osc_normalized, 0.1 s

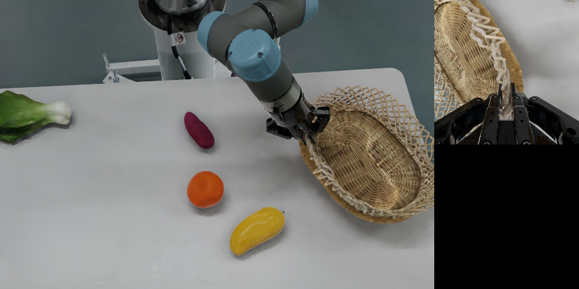R 344 456 101, -15 43 -89, 29 -84 -45, 14. Camera 855 461 973, -43 -18 -89, -39 92 0

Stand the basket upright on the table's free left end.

[0.001, 0.000, -0.030, 0.000, 0.000, 0.000, 1.00]
